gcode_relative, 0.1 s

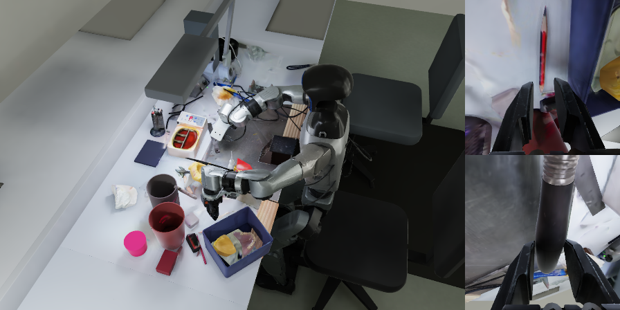R 374 -138 41, 20 -46 -87, 95 -13 29, 26. L 278 291 55, -8 24 -97, -65 73 24, 18. Camera 12 896 1125, 20 -62 -76, -95 -31 0

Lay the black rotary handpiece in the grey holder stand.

T1 G91 G1 X-0.3 Y0.0 Z2.2 A-0.1 B-0.2 C0.0 S0.0
T2 G91 G1 X0.0 Y0.0 Z0.0 A0.0 B0.0 C0.0 S16.7
